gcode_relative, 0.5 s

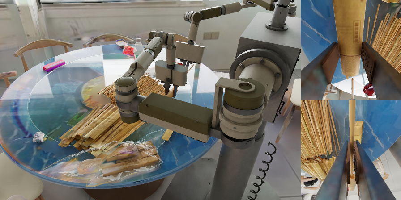R 388 -232 225, -1 36 -93, -100 -3 0, 4. L 377 -55 215, 2 -14 -99, 100 3 1, 33. Camera -47 888 938, 40 -70 -60, -87 -50 0

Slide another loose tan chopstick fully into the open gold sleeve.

T1 G91 G1 X-2.2 Y17.0 Z-0.1 A0.0 B0.0 C0.0 S0.0
T2 G91 G1 X0.0 Y0.0 Z0.0 A0.0 B0.0 C0.0 S28.6
